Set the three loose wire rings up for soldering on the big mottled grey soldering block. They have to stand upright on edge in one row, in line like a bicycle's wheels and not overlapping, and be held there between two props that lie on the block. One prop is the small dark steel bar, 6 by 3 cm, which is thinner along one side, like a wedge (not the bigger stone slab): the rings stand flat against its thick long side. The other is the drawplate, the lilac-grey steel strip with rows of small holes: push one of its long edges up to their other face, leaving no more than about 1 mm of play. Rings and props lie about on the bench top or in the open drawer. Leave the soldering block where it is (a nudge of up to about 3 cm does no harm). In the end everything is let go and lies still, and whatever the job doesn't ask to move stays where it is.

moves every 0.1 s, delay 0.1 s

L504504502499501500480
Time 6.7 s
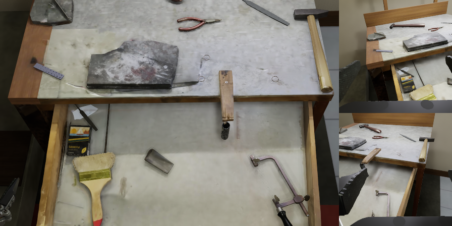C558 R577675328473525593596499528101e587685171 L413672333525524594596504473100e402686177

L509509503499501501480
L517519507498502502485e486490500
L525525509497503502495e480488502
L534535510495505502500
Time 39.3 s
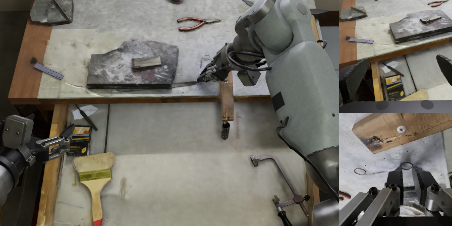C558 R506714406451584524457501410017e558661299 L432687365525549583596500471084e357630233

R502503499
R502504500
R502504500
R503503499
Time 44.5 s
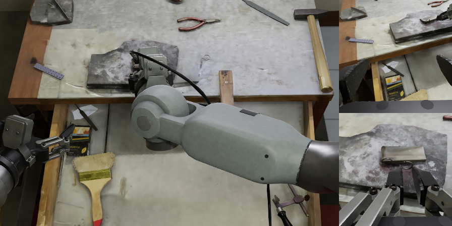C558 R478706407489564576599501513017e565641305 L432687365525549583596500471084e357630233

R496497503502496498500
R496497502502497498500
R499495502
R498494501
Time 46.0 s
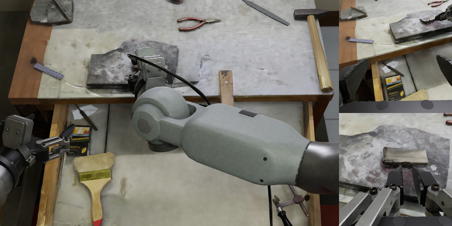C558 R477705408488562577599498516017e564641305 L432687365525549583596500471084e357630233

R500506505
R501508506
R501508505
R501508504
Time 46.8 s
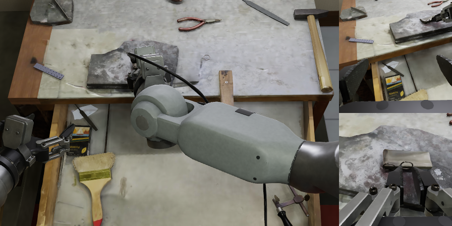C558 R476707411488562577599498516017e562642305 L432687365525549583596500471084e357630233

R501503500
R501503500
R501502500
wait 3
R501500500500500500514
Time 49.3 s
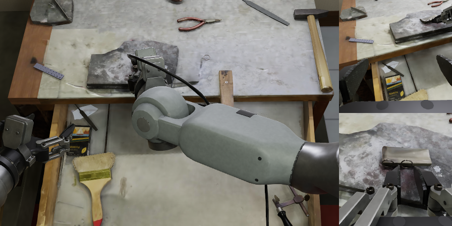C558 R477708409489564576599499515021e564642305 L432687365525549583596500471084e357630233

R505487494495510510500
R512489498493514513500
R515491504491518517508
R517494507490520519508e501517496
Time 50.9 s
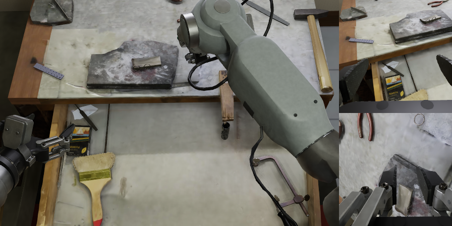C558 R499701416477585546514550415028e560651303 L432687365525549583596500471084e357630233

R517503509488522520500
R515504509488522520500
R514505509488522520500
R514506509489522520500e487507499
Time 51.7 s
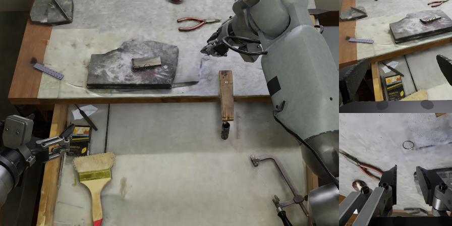C558 R510707423457580542442510419028e555655302 L432687365525549583596500471084e357630233

R498510500495508509500
R499509499496505505500e488506498
R497504499498502503500e489504499
R493499498499501504500
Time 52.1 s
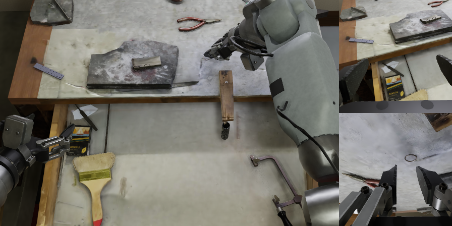C558 R510710423454578541435502424028e552656302 L432687365525549583596500471084e357630233

R498499499
hold
hold
hold
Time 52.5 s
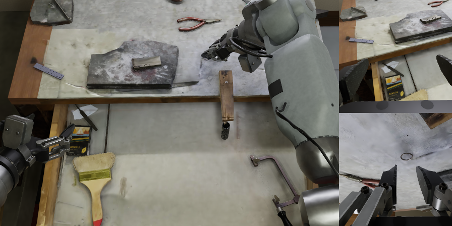C558 R510710423453578541435501424028e552657302 L432687365525549583596500471084e357630233

R500503499
R501506499
R502509498
R503508498
R502507499
R501506500
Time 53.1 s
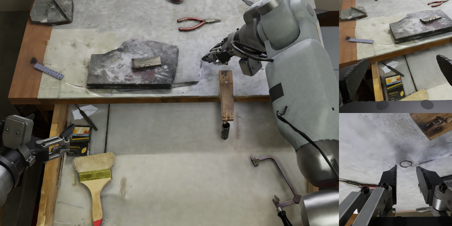C558 R511713422453578541435501424028e552659301 L432687365525549583596500471084e357630233

R500506500
R500506499500500500495
R500503499500500500495
R500503499500499500493
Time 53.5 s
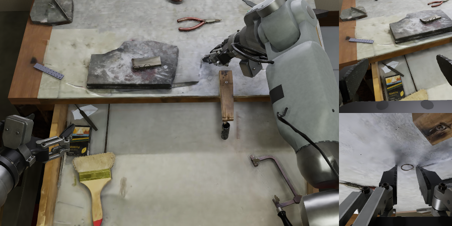C558 R511714422453578542435501424025e552659301 L432687365525549583596500471084e357630233

R500503499500500500493
R501503499499500500493
R501502499499500500493e496500500
R501502500500500499493
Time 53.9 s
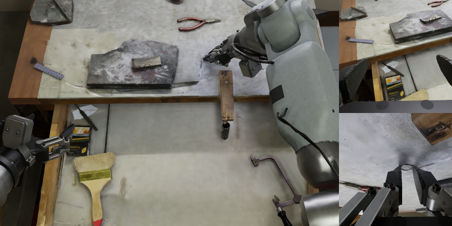C558 R511714422453578541435501424018e552659301 L432687365525549583596500471084e357630233

R498502499500500500495
R499502499500500500495
R499502499499500500506
R500502499
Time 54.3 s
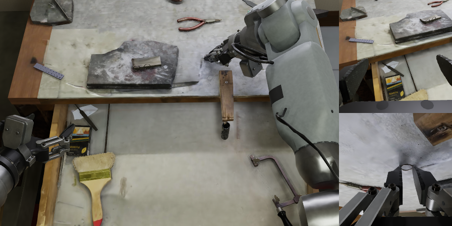C558 R511714422453578542435501424018e551659301 L432687365525549583596500471084e357630233

R500502499
hold
hold
hold
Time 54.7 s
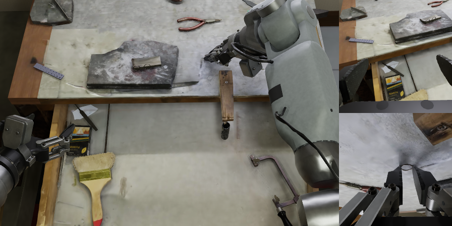C558 R511714422453578541435501424018e551659301 L432687365525549583596500471084e357630233

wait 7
R500499499500499499500
R500497499501498498500
R500493499503494495500
R500489500505491493500
R500485501506489490500
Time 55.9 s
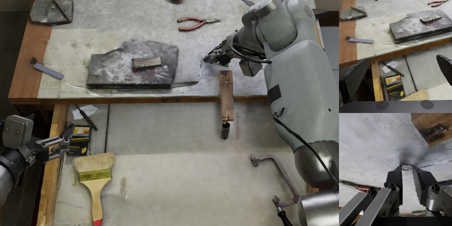C558 R510714421454580539441506419018e551659301 L432687365525549583596500471084e357630233

R499481503508487489500
R497478503509486489500
R498480502509486489500
R496481501508486488500
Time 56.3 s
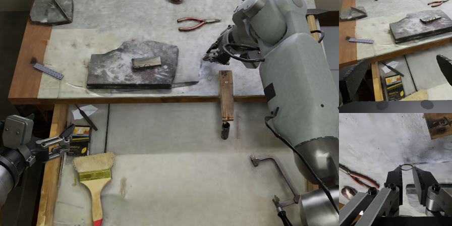C558 R510710420460583538460522411018e553657302 L432687365525549583596500471084e357630233

R495481501508486488500e510492503
R493480501509486489500e512493502
R496483500509486488500
R492485498508486488500
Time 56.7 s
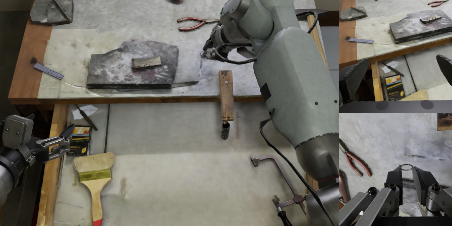C558 R508707418466586539483535408018e555656302 L432687365525549583596500471084e357630233

R491485497508486489500
R491485497509486489500e512495501
R491487497509486489500e514494501
R491488497509485488500
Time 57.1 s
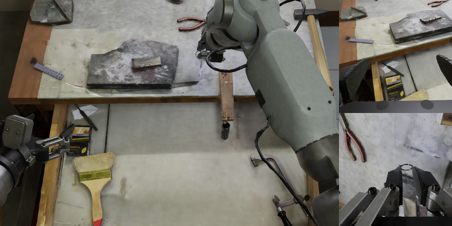C558 R506705416473587541507544410018e558655302 L432687365525549583596500471084e357630233

R488487497508485489500
R489488496508485489500
R489489496508485489500
R489490495508486489500e512490502
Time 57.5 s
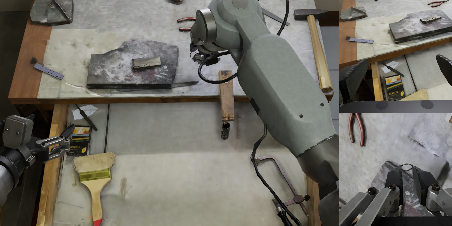C558 R502703414478587544533549419018e561654302 L432687365525549583596500471084e357630233

R489492494508486488500e512488502
R490491496509485488500
R488491495508485489500
R488492495508485489500
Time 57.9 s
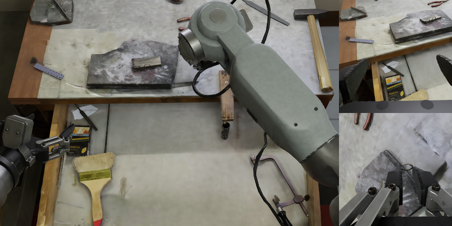C558 R499703411484586548556548432018e564652302 L432687365525549583596500471084e357630233

R488491495508485489500
R487492495508485489500e508488502
R487492495508485489500e508486503
R488493494508485488500
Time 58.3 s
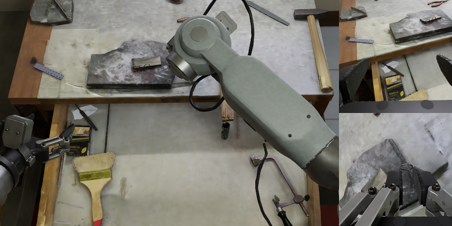C558 R495702409488584553575543450018e566650302 L432687365525549583596500471084e357630233

R488493494508485489500
R486494494507485489500
R487494495507485489500
R486495495507485489500
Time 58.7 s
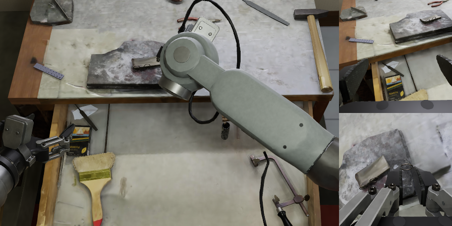C558 R491702408491580559590532470018e568648303 L432687365525549583596500471084e357630233

R486496495507485489500
R486496496507485489500
R487497497508485489500
R488498499507486490500
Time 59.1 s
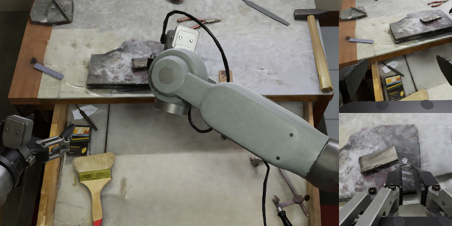C558 R487702407491576565598518492018e568646303 L432687365525549583596500471084e357630233

R489500499506487491500
R491498500504491493500
R493499500503492494500
R493499503504491494500
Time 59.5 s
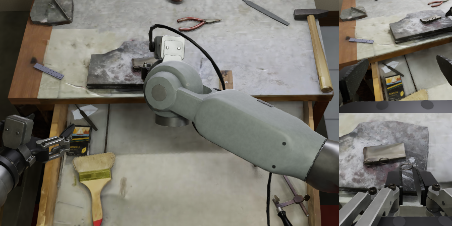C558 R484704407490573568600507507018e568644304 L432687365525549583596500471084e357630233

R495500504504492494500
R496500504503494495500
R496499504503495497500
R497497502502497499500
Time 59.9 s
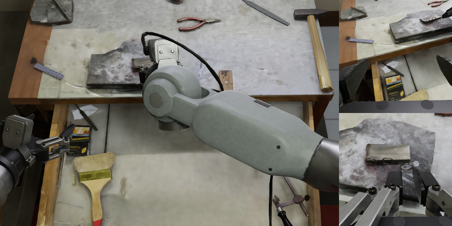C558 R483705409490571570599499515018e567643304 L432687365525549583596500471084e357630233

R498497500
R498496500
R498496500
R498496500
R498496500
R499496500
